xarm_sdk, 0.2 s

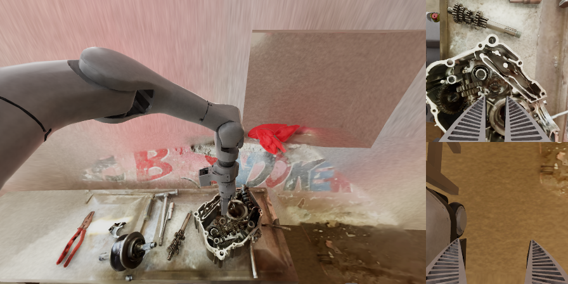R 149 -410 -121, 14 0 -99, -1 -100 0, 119. L 441 -20 140, -3 0 -100, 100 4 -3, 34. Base. Camera 43 23 720, 84 0 -54, 0 -100 0
right.set_servo_cartesian([149.5, -410.2, -120.6, -179.9, -8.1, -0.3])
right.set_gripper_position(843)
left.set_servo_cartesian([440.9, -20.3, 140.3, -178.2, -0.3, 92.3])
left.set_gripper_position(238)
base.move(0.0, 0.0, 0.0)

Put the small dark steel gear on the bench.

right.set_servo_cartesian([149.5, -410.4, -120.5, -180.0, -8.1, -0.3])
left.set_servo_cartesian([439.3, -18.6, 117.9, -178.3, -0.2, 92.4])
left.set_gripper_position(259)
